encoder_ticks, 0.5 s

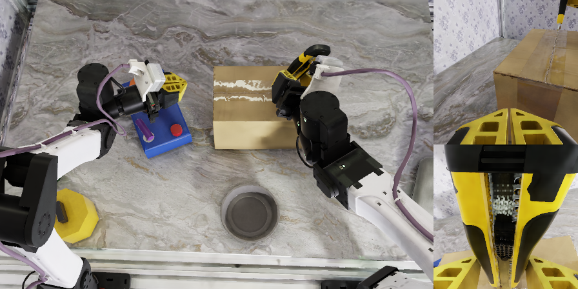R joints 33 79 51 9 21 28, 395 -123 244, 93 17 -31, 6 -94 -35, 35. L joints -10 104 49 41 56 12, 413 103 171, 41 -90 -14, -91 -42 0, 0. Camera -3 -5 935, 35 3 -94, 4 -100 -2
2418,2947,2627,2145,2287,2371,35,1935,3236,2609,2516,2687,2189,0

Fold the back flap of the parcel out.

2404,2940,2617,2146,2281,2367,0,1935,3236,2609,2516,2687,2189,0
